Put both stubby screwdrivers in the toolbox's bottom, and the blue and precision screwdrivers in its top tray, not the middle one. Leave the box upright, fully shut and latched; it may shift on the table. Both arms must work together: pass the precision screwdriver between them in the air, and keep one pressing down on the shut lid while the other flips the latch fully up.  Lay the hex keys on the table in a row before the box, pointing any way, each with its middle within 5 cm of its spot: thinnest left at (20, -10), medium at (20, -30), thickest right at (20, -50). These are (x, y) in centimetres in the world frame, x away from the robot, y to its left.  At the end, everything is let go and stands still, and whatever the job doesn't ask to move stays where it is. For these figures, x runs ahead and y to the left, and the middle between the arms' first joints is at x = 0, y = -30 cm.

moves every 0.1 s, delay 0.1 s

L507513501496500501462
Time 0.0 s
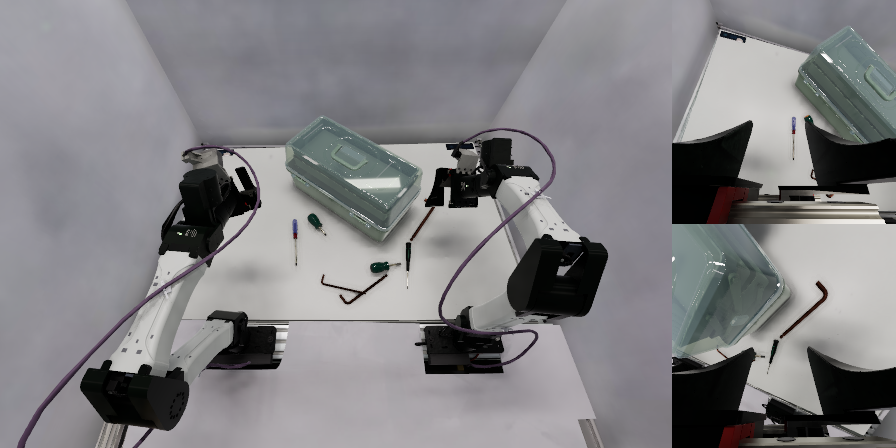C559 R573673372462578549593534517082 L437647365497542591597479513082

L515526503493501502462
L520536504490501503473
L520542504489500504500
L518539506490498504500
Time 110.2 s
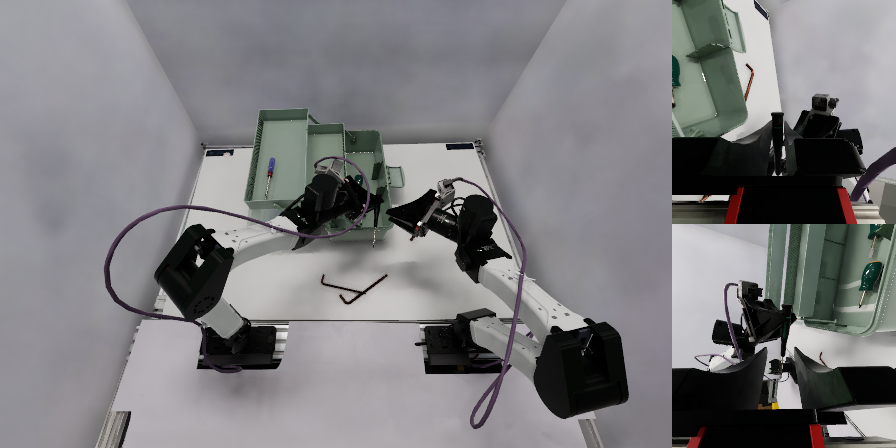C559 R533653351423515562528595512040 L529657364577525559539409487017

R528521495481499483500
R523523500480499483500 L487491500499500503490
R521527502480499483500 L475483500498499507490
R516526500482499486500 L470479500498499508490
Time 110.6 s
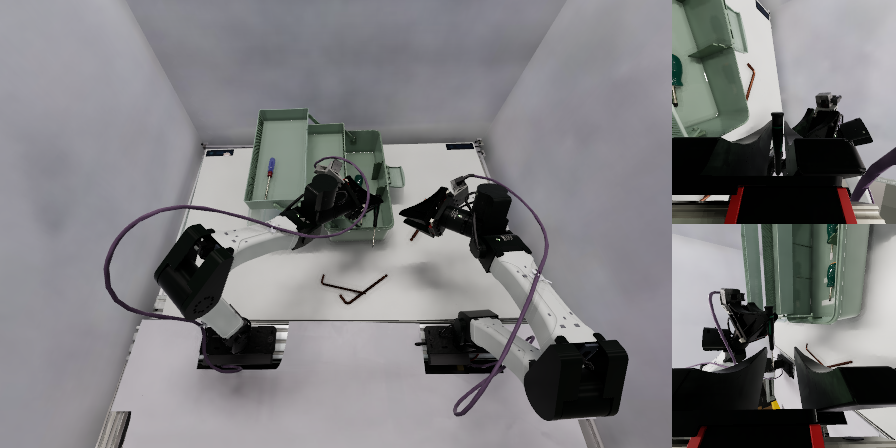C559 R542656351429533562542591499040 L529657364577525559539409487017

R515524501484500487500 L467471504499500510490
R515520504487501488500 L469469509499502511490
R516517508488502488500 L467473514497503514490
R514513507491502490500 L474481508497503511490
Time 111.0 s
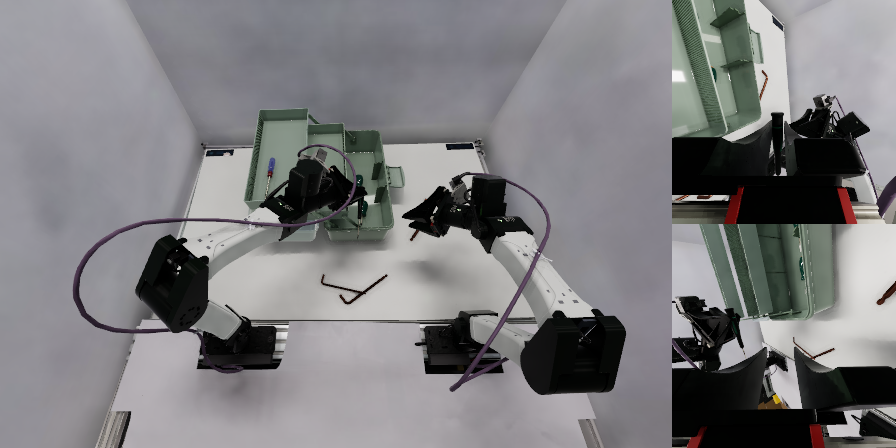C559 R547663353435553554554583484040 L516652369570535562550414492017

R514513507490502490500 L473485506496504512490
R515513508490502490500 L473488505495505514490
R516514511489503489500 L467483511496504515490
R514512509491502491500 L475484510497504512490
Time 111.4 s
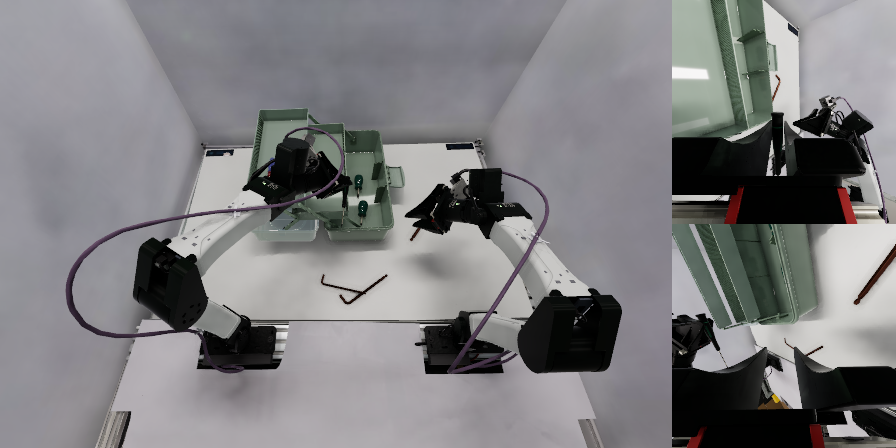C559 R550667356441564550561575476040 L506647374565545561561421494017

R514513507490502490500 L475494510495504513490
R515513508490502490500 L474502509493504515490
R517514512489503488500 L468499515493504517490
R514513509490503491500 L474497512495503513490
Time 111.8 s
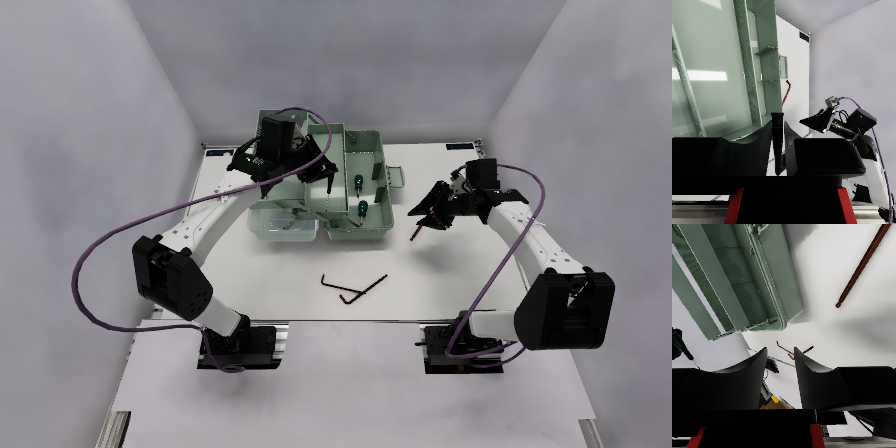C559 R554671359449573545568566468040 L496642380558554561570429496017

R514513508490503490500 L474496512496504514490
R515514508489503490500 L474499511495504515490
R516514511488503489500 L468498518495504517490
R513512508490502491500 L473500515496503513490
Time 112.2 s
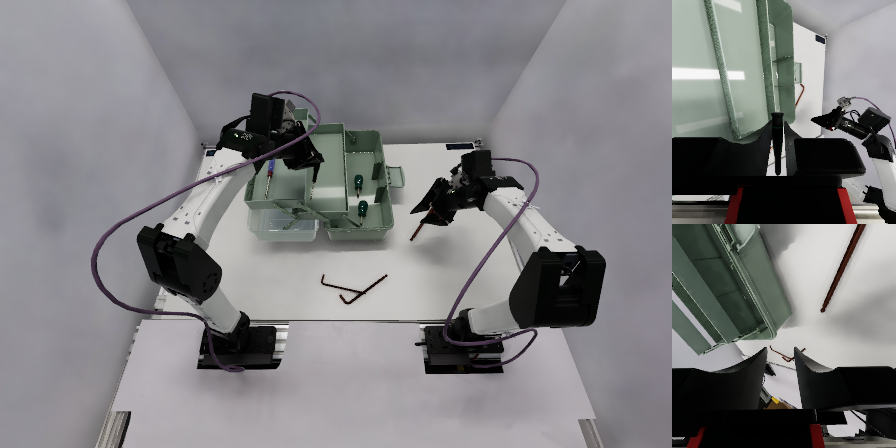C559 R557675363457582539573557461040 L487639387551562560579439496017

R513514507489502490500 L471505514496502514490
R514514506489502490500 L471510514496502516490
R515515511488502488500 L468508522497502518490
R513514507489502491500 L473507518497502514490
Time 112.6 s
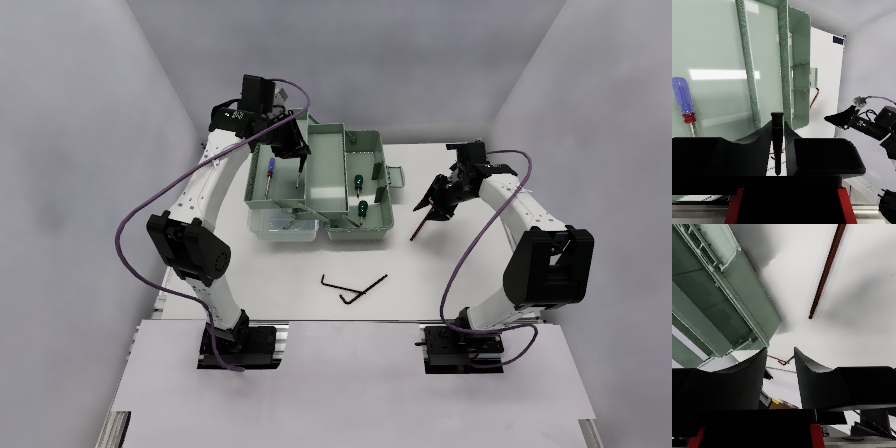C559 R560678367465587534576548456040 L480639392544568558586449496017

R513515506488502490500 L475519515497501515490
R515515506487502489500 L478529510497501516490
R516516510486503488500 L479535514498501518490
R519520512485503486500 L483539514499501518490
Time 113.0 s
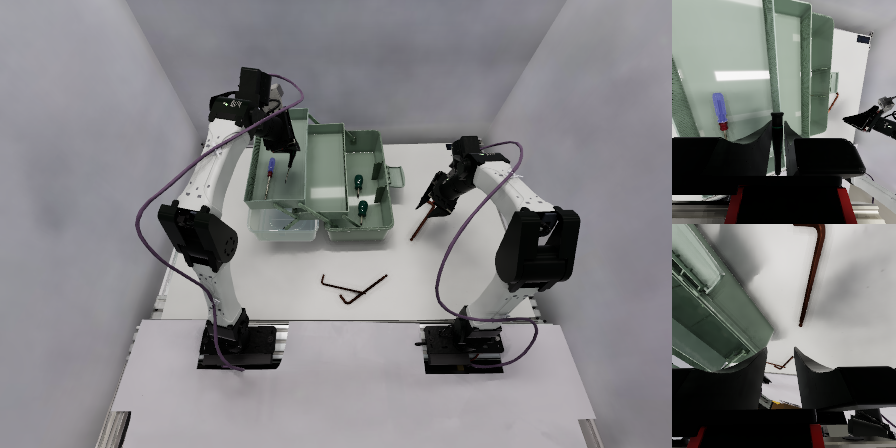C559 R564682371474593527579536450040 L471642399533574558592462496017

R519522509484503486500 L487542512499500516490
R518520507484503487500 L491539509500500514490
R516517503485502489500 L498525509502500509490
R514513500487502490500 L502512510504501505490
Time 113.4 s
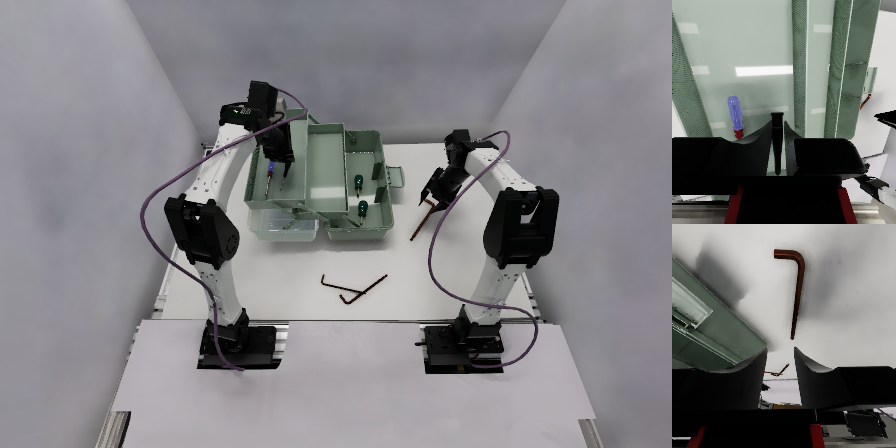C559 R570689379487598516581519445040 L465656401520581554598478497017

R512510497489502492500 L505504510505501503490
R510508495490502493500 L507502507504501501490
R508507495491502494500 L508503505503501501490
R508507496491502494500 L508502503
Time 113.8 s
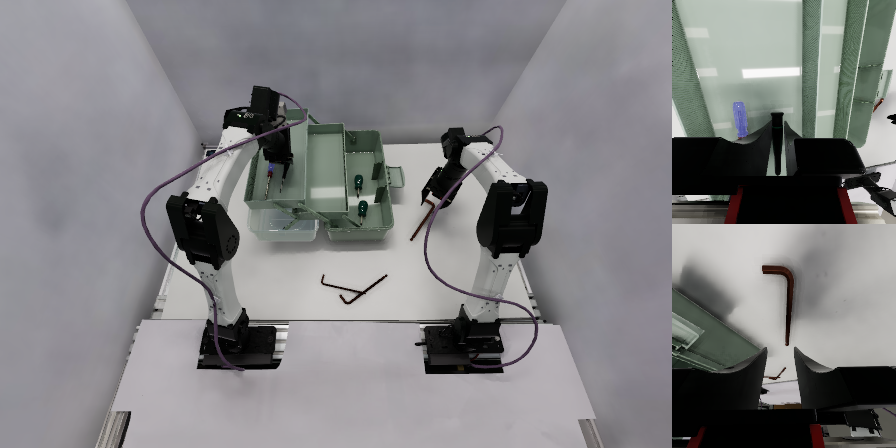C559 R573692381494599509581510443040 L463659402516581556598482497017

R507507497491502495500 L509502503
R507507497491502495500 L509501503
R506505495492502496500 L509499502
R504504492493502497500 L509497502
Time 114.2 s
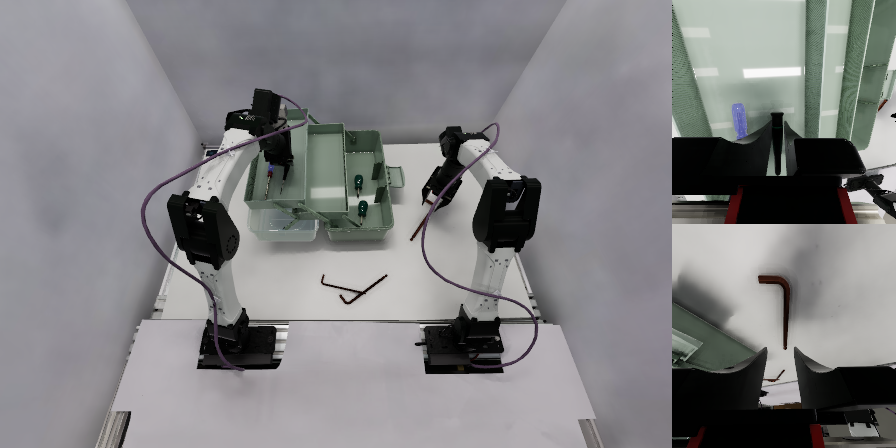C559 R575693383498600506582505442040 L463661403516581556598483497017

R503502491494502498500 L509497502
R502501491495502498500 L509496501
R502501492495502498500 L509495501
R501501493495501499500 L508496501
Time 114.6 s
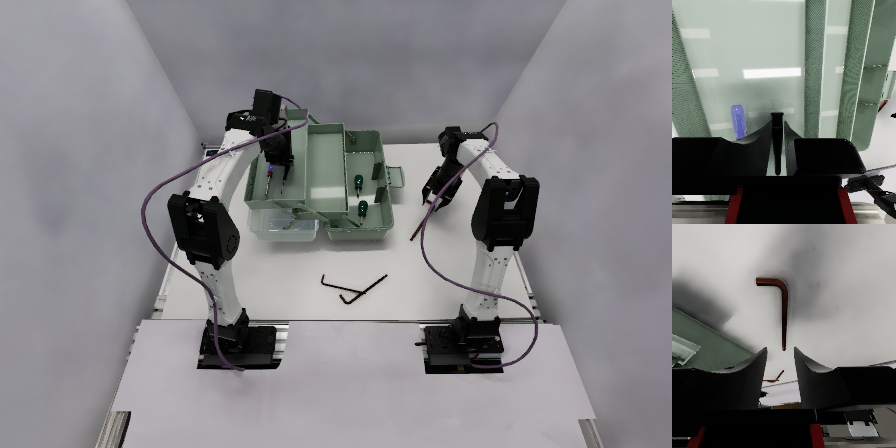C559 R575694383499600505582503442040 L464661403516581556598483497017

R501501494496501499500 L505496501
R500502496497501499500 L501497501
R500502497 L499498500
L499498500
